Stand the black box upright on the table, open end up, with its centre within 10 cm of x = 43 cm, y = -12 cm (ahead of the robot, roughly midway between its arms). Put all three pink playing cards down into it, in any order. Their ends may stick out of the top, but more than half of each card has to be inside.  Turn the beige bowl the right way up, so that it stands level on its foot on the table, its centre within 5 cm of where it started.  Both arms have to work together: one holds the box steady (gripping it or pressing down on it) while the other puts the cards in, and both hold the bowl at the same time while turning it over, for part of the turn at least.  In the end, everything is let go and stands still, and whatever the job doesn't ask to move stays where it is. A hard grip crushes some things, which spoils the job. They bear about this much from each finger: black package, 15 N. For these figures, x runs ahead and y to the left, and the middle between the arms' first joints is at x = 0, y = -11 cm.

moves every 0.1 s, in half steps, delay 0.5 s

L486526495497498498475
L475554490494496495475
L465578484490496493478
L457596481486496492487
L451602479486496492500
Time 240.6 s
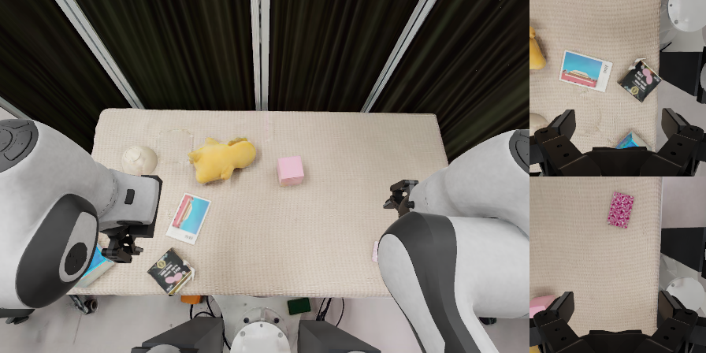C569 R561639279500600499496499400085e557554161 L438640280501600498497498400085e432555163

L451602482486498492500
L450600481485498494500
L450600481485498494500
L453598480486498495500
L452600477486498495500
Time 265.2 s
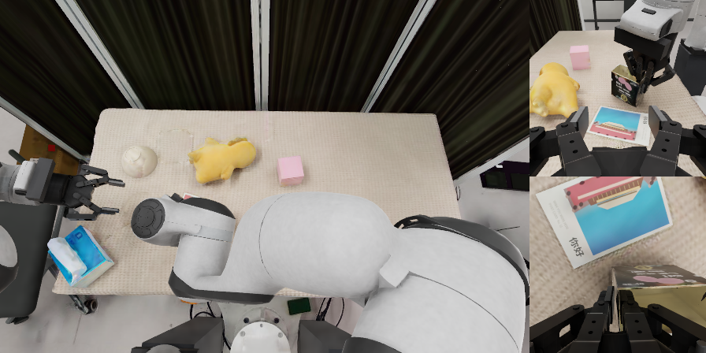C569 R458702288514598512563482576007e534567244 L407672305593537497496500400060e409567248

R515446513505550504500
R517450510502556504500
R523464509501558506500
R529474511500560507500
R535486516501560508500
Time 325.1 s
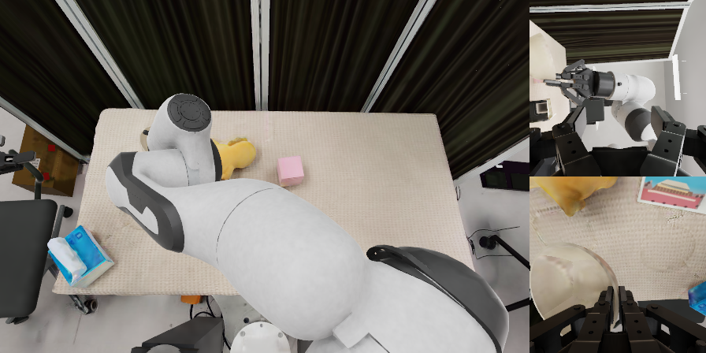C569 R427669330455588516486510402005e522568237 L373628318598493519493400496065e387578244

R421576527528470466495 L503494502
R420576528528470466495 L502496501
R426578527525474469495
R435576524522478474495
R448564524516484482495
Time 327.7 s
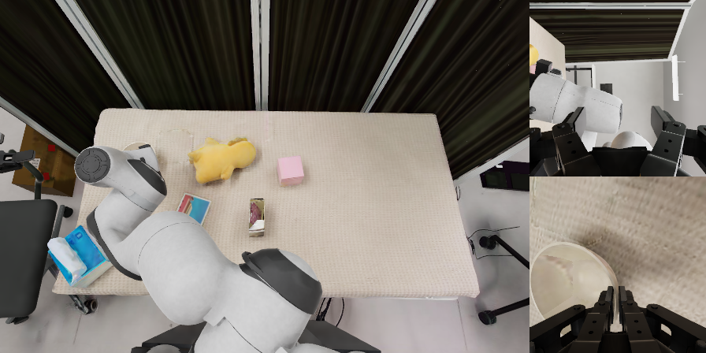C569 R404704334487594532535535413005e494605240 L374627319598492518493400499065e387578244

R491510506
R491510506
R491510506
R491510506
R492508504
R493508502
R497506500
R497506500
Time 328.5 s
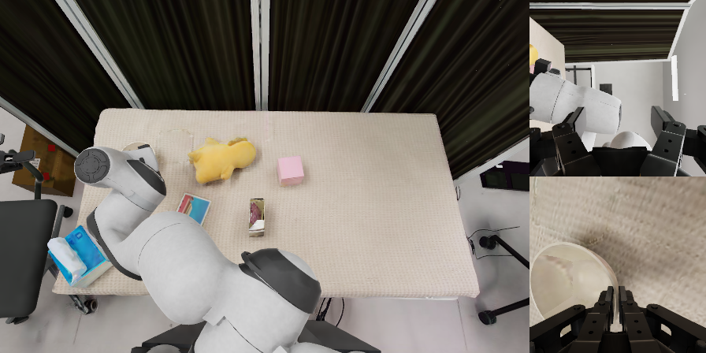C569 R404704335487594533535535413005e494606240 L374627318598492518492400499065e387578244

R498506499
R498506499
R498506499
R498506499
R501504498500500500527
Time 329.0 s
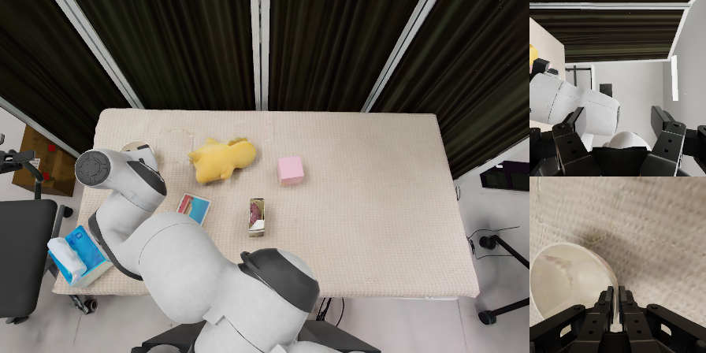C569 R403704335486593535535537414005e494607240 L374627318598492518492400499065e387578244

R501502498500500500527
R502490494500500500524
R504476488500502500514
R507462483498502499505
R511452478
R516424472
R522402464
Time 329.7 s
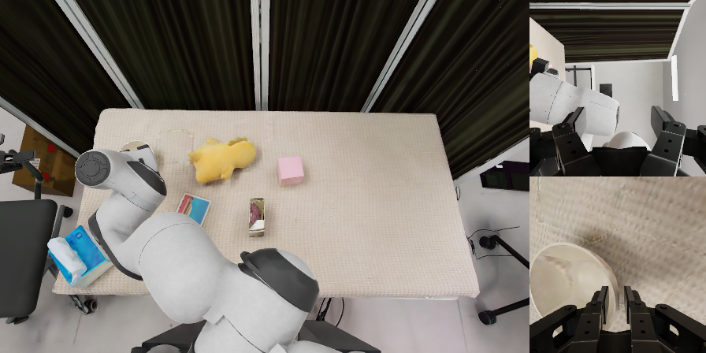C569 R402704336486593535535538414022e494607240 L374627318598492518492400499065e387578244

R529378457496500495500
R535362452495500494500
R536396454495502494500
R535436459492502494500
R536476464492502494500
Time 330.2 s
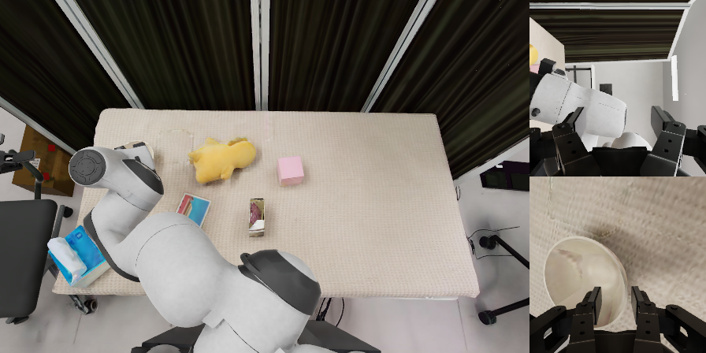C569 R401699336484592536534540415031e494604239 L374627318598492518492400499065e387578244

R532502469493502492500
R529508474493500492500
R523502475495500494500
R519496477495500496500
R518494479495500496500
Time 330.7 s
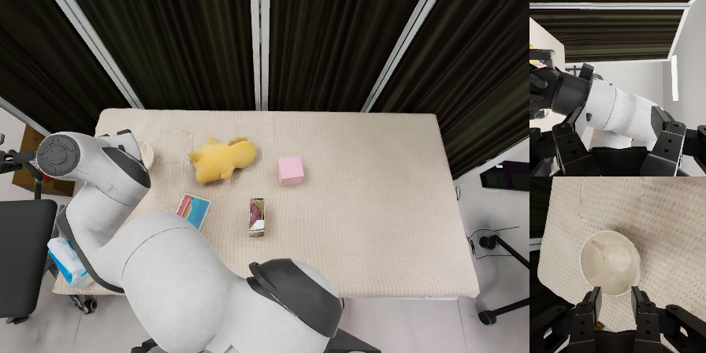C569 R401679333483591537534541415031e497592235 L374627318598492518492400499065e387578244

R518494479495500496500
R518494479495500496500
R518494479495500496500
R518494479495500496500
R517494477
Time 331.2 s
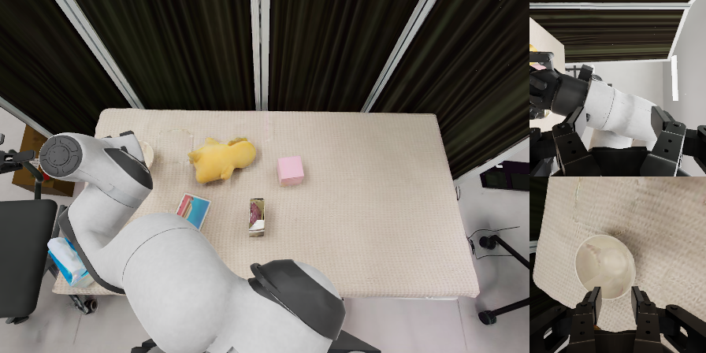C569 R402680333485592536534540415031e498591235 L374627318598492518492400499065e387578244

R514494481
R509496487
R506500492
R506502495
R505502496
R504502495
R502500497
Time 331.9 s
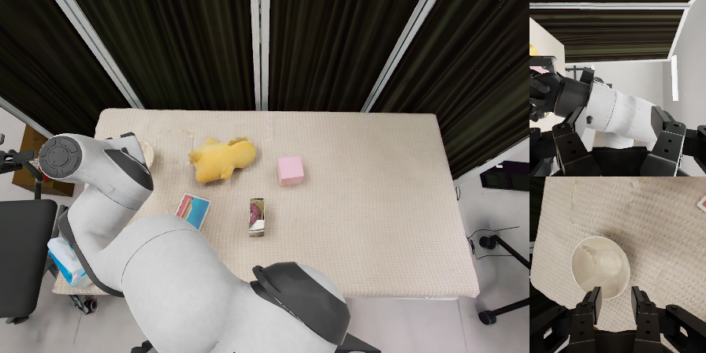C569 R404680331485592535534538414031e498589234 L374627318598492518492400499065e387578244

hold
hold
hold
hold
hold
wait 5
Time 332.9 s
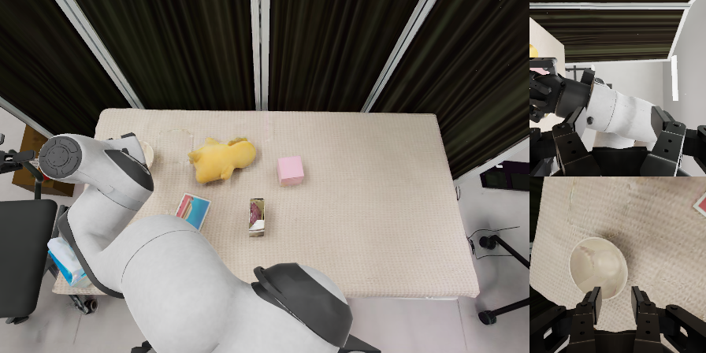C569 R405680330486593535534538414031e498588234 L374627318598492518492400499065e387578244

hold
hold
hold
hold
hold
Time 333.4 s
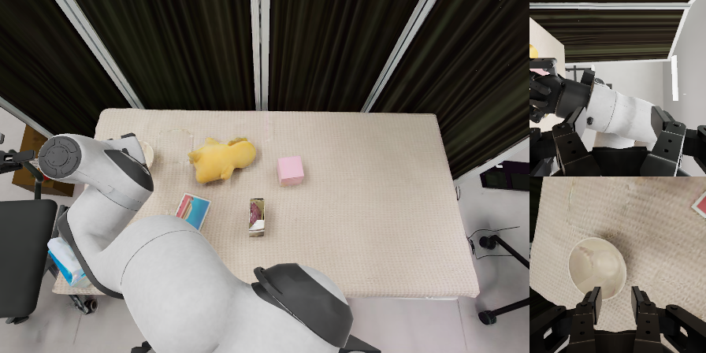C569 R405680330486593535535537414031e499588234 L374627318598492518492400499065e387578244

done
